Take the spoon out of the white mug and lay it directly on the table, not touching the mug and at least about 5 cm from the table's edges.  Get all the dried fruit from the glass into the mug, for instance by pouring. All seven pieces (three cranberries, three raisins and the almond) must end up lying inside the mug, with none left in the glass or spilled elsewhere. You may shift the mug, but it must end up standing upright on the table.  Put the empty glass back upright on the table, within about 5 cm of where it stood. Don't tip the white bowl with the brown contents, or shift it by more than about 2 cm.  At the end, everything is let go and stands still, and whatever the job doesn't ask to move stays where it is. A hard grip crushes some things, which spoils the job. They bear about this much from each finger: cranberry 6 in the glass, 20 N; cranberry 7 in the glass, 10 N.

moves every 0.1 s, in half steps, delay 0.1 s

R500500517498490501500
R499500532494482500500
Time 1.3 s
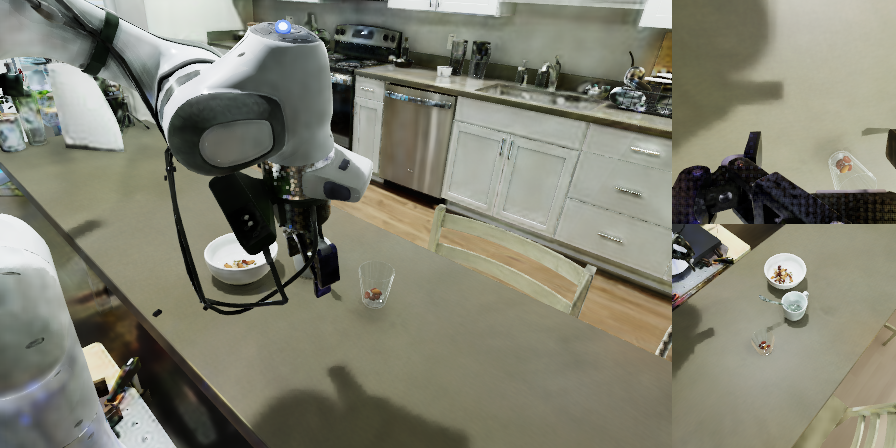C529 R490600380505598519453485587088e385501313

R499500564487464500500
R504500588481450500500
R509502607477438502500
R513504614473432503500
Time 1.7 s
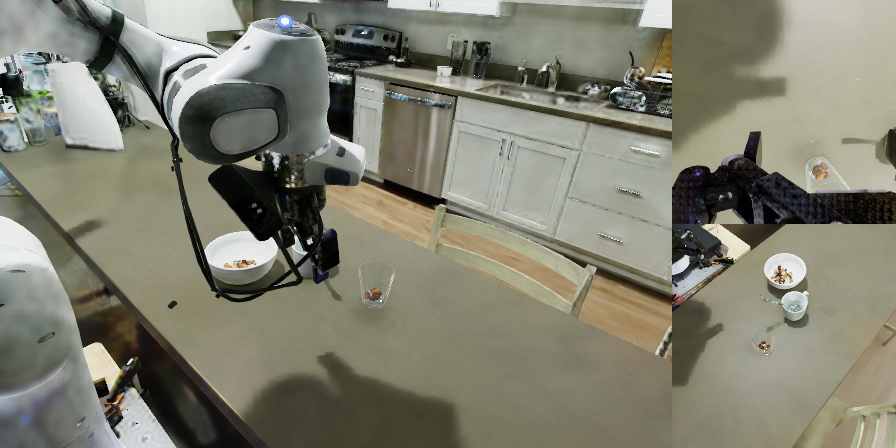C529 R487600389503599516439489579088e390499315

R518508617472430504500
R520510616469430503500
R521512618469428503500
R521512618471428502500
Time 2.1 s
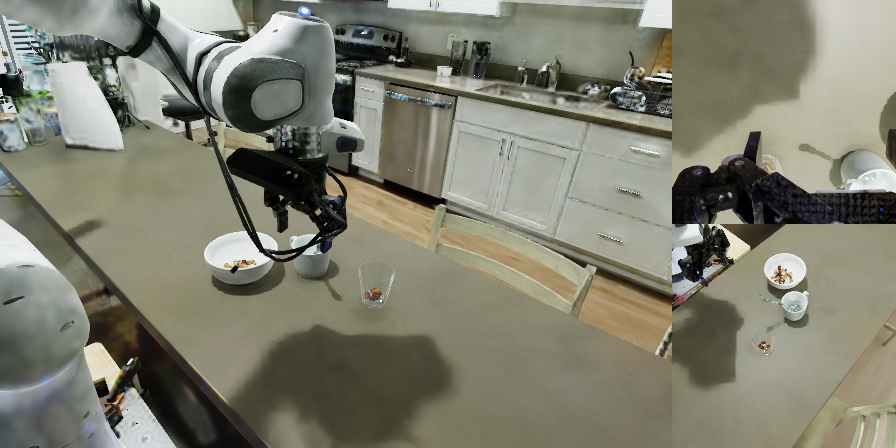C529 R486600406499600505416496555088e403494325

R522514620471428502500
R522514620471430502500
R522518620471430502500
R522520622471430502500
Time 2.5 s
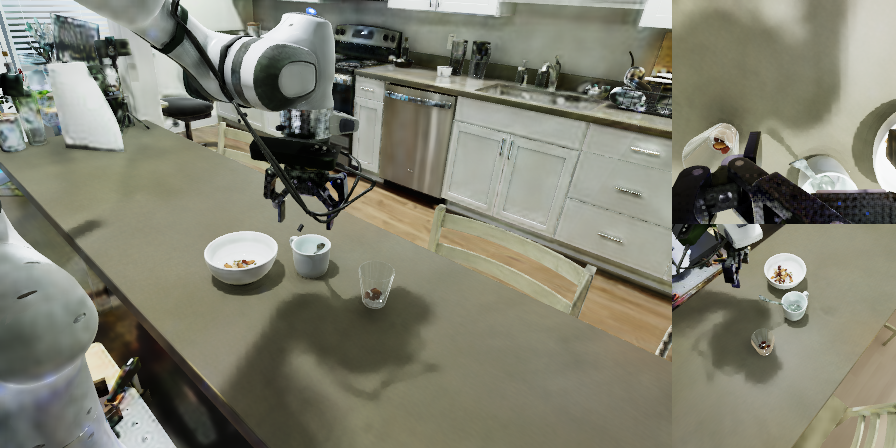C529 R486603423499600493403501523088e415493341

R522520615473434501500
R521520607475440502500
R522518586479452501500
R522512567484462502500
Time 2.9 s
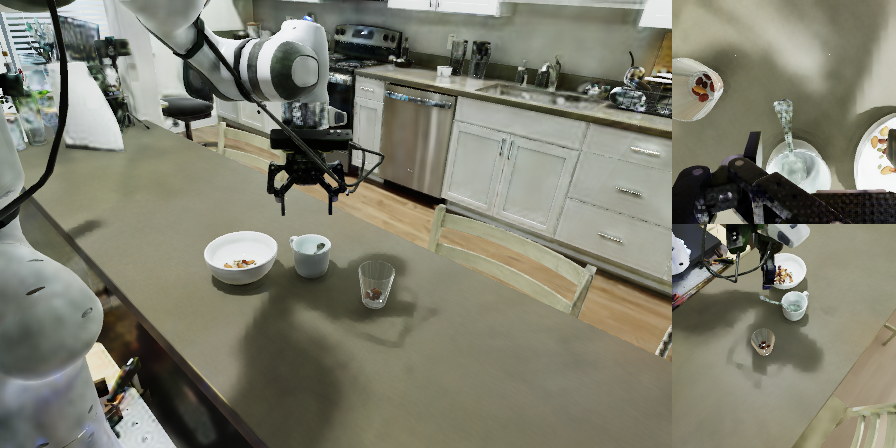C529 R486607439503598482400501491088e423496356

R521504541487474500500
R519496523492484501500
R517490511496492499500
R514488503496494499500
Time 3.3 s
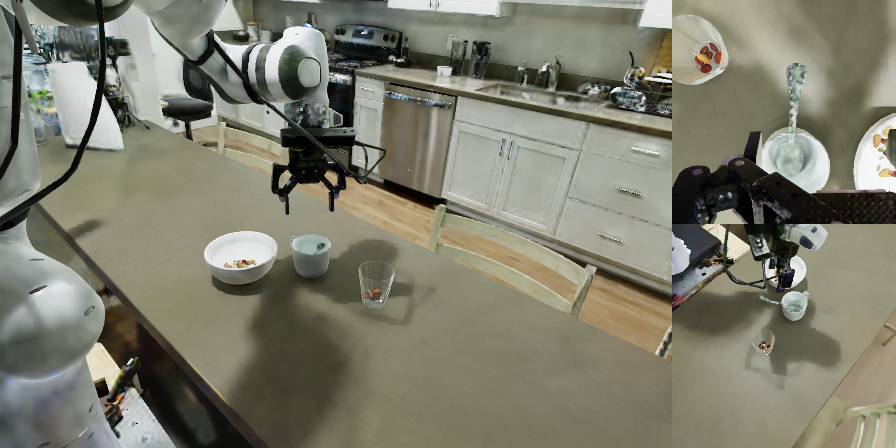C529 R487609445504597478402500479088e427499364

R511488502497496499500
R511490500497496499500
R509492501
R507496502
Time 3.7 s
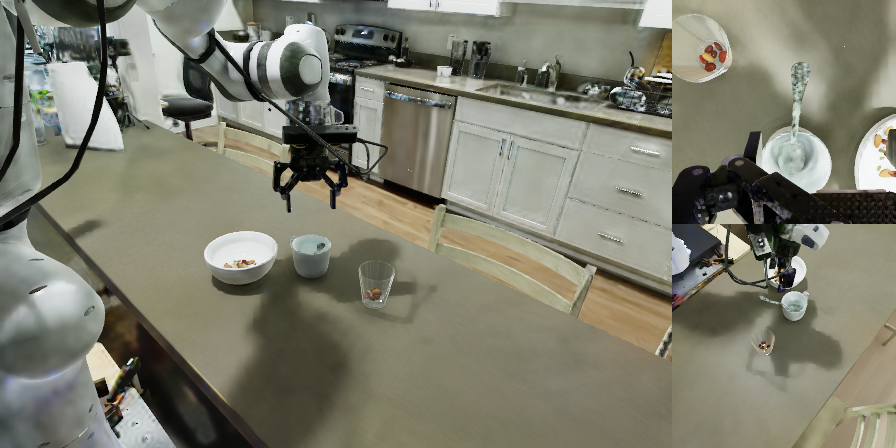C529 R488608446505597477403500478088e427499364

R504500501
hold
hold
hold
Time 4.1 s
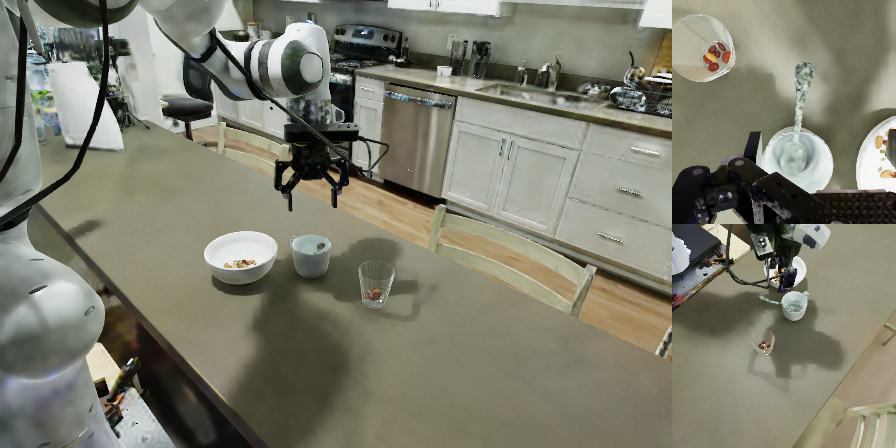C529 R489608446505597477403500477088e427499365

hold
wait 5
R503520501489502498500
R505538502477504495500
R509576501465506491500
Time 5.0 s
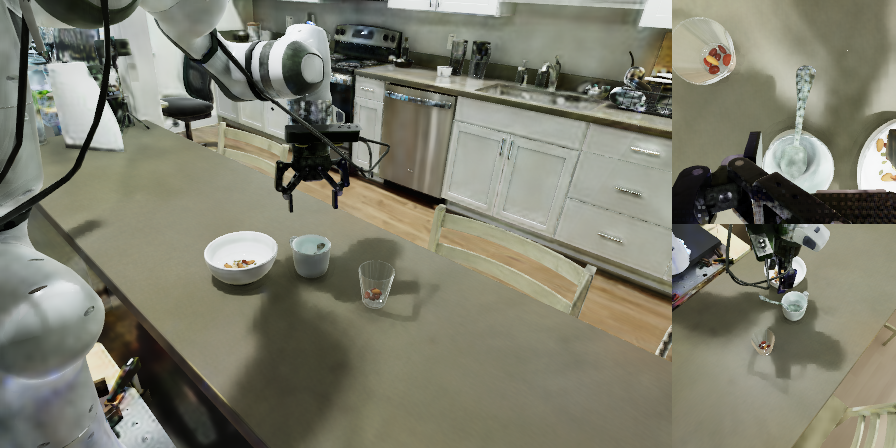C529 R489608445506597474403499477088e428500366

R511608502458510490500
R512618498462510490460
R513614493471510491460
R511586490483508493460
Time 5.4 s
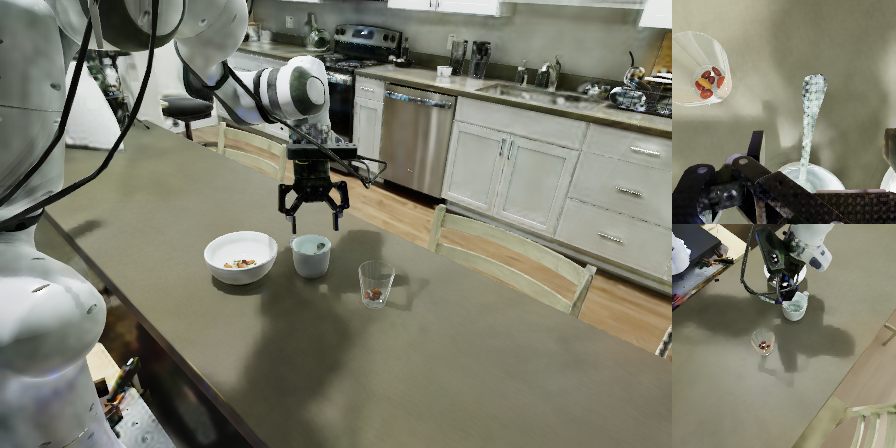C529 R490619443508591459403498478084e432506375

R510558488491506493461
R509528495497506492471
R505508502502504493480
R505502507502504493489
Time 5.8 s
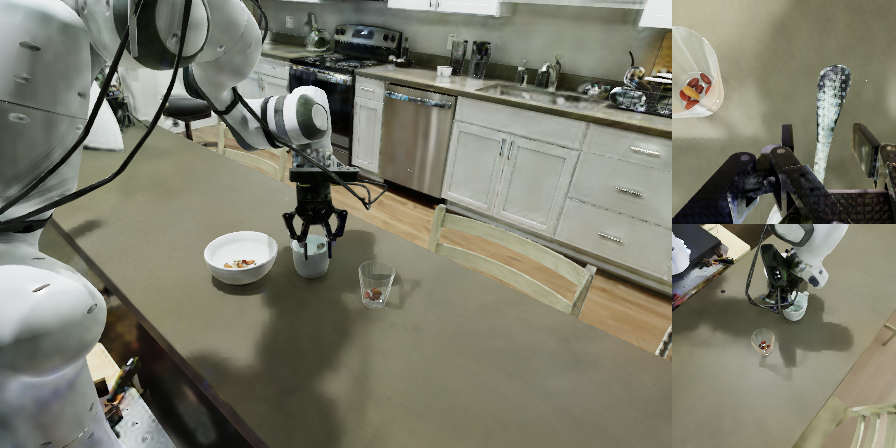C529 R492631440508587451402497479046e436511382

R503500508502504495500
R502502506502504495500
R501502504502504495500
R499502504502504495464
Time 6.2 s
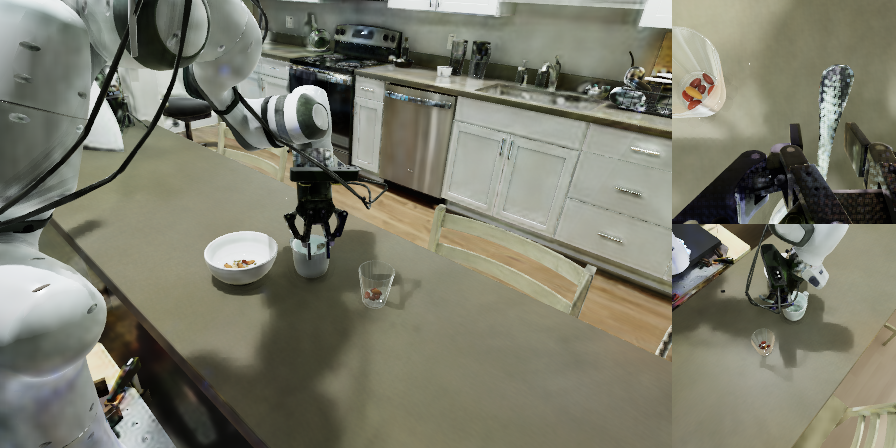C529 R492631440508587451402498480036e436511382

R499502504501502496464
R497502503501500497468
R498502501501500497477
R499504498500500500487
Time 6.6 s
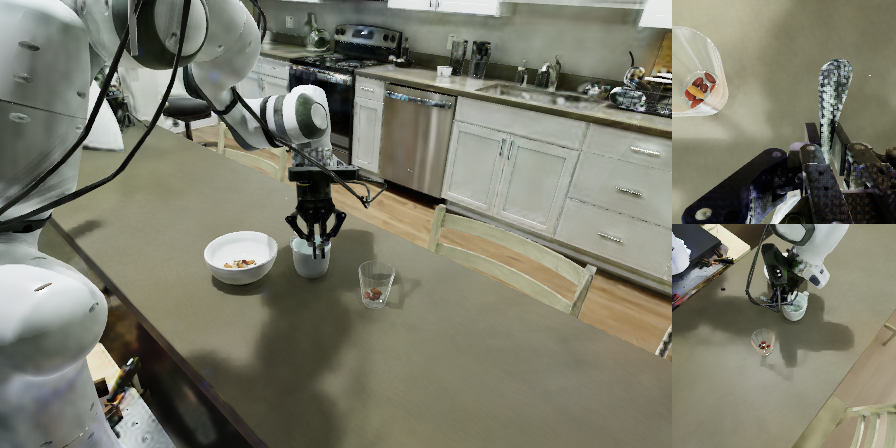C529 R492631441509587452402500481011e436511383

R501504496500500500490
R501504496500500500491
R499504496500500500491
R499504496
R499502496
R499502496
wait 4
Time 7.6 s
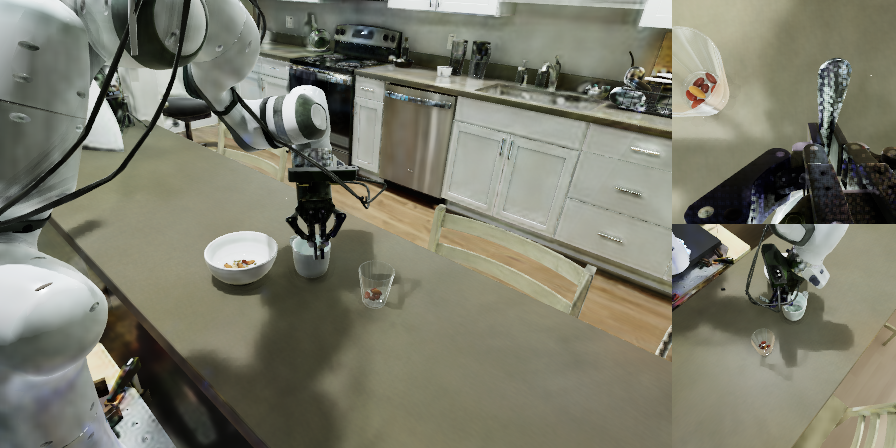C529 R492632441509587452402500481009e436511383

hold
R498496501
R501496502
R501496502
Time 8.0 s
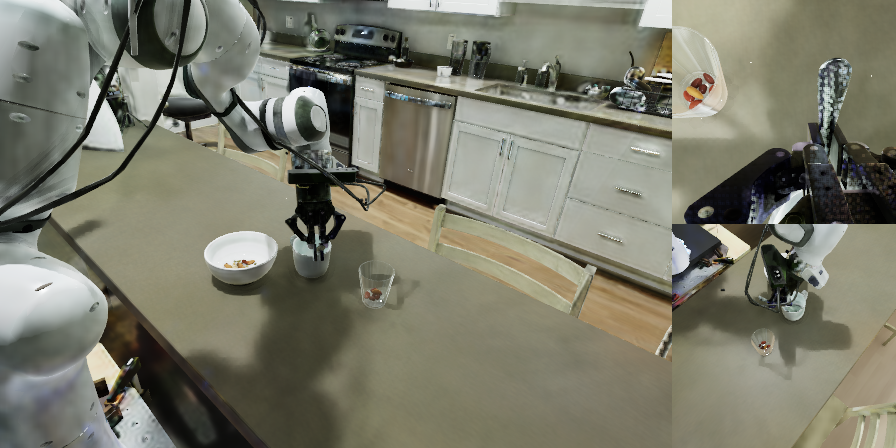C529 R492632441509587452402500481009e436511383

R501496502
R501496502
R501496502
R501496502
R501496502
R501496502
R501496502
R501496502
R500496500
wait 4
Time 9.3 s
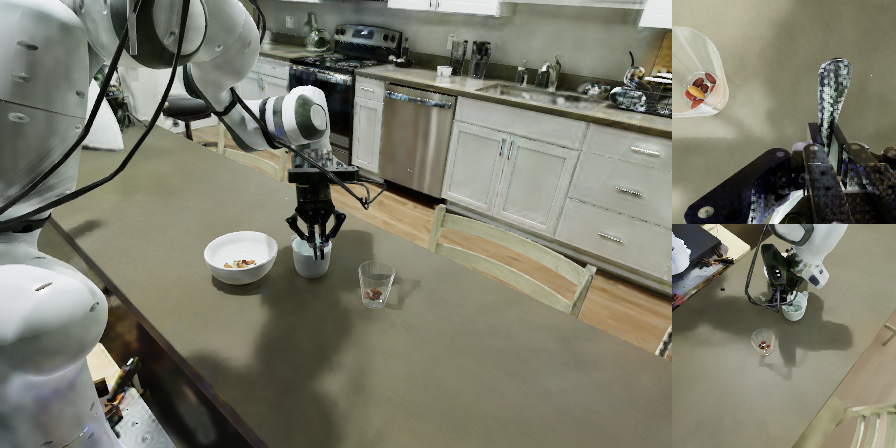C529 R492632441510587452402500481009e435511382

R500482494
R500464489
R503432478503498501491
R504406469505498502491
R508394446518488508491
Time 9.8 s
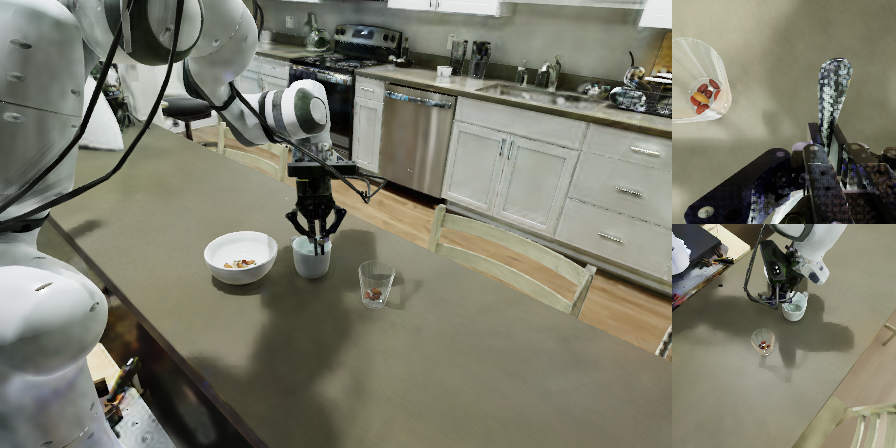C529 R493627440510587452402501482009e434509380

R507390423531480515491
R503426401543474521491
R499460390553470524491
R494510383557468524491
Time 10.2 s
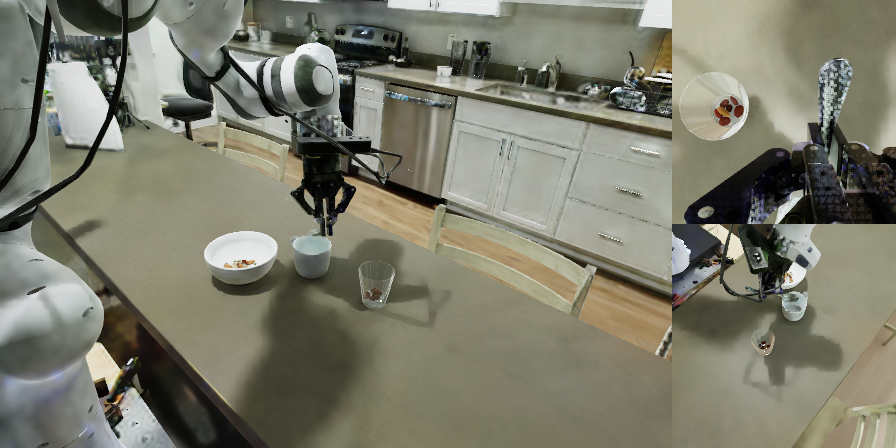C529 R497612433508593464403499474009e429500366

R491546380559468523491
R489584385557470522491
R489606393554470519491
R492622407545474514491
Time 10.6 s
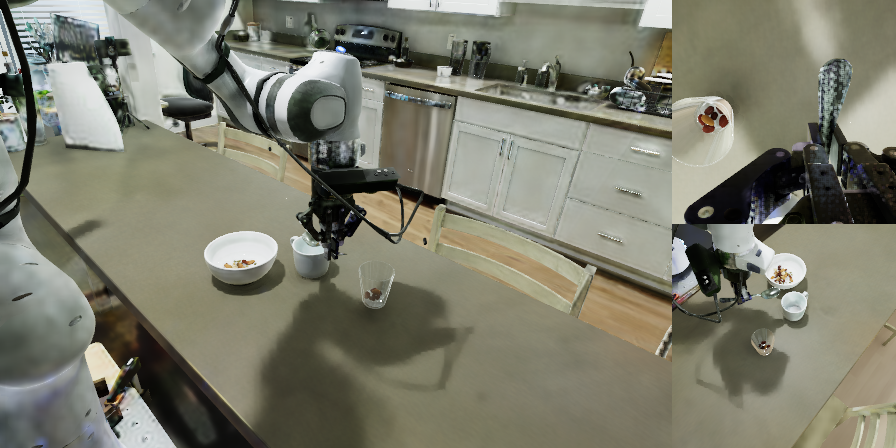C529 R498617416499600491408496460009e423494349

R497630420538478510491
R499626439527484505491
R507624453520488501491
R510612469513492500491
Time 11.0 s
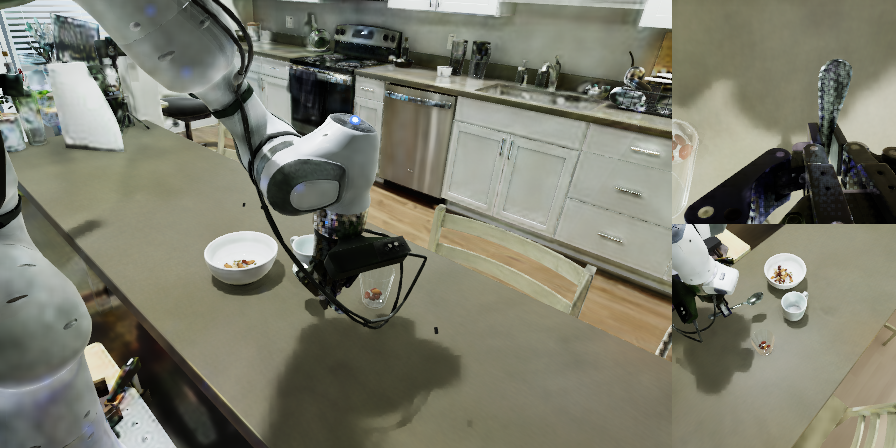C529 R497635404492599509413497451009e426495348

R513602476508494497491
R515582484503496497491
R515564488
R515542495
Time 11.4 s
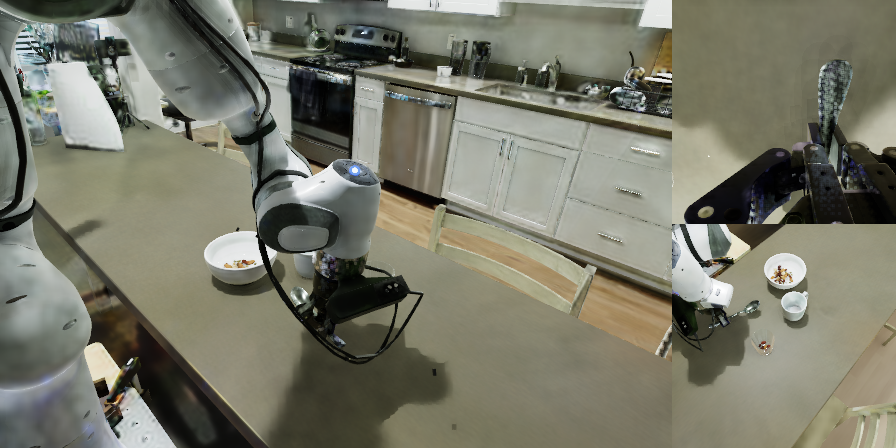C529 R496648400490599513414498450009e433498355

R516524498
R519512500
R518506498
R516506498
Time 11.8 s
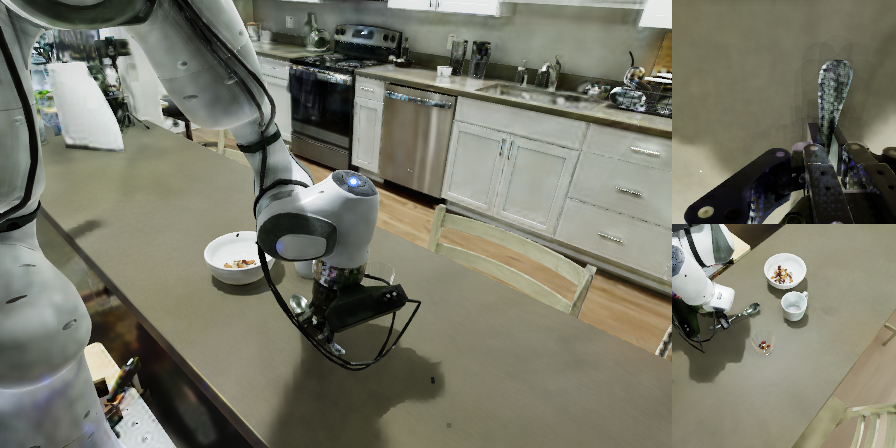C529 R496652400490599512414498449009e435499358

R512506498
R508506497501500497521
R504506499500500500521
R500504500500500500520
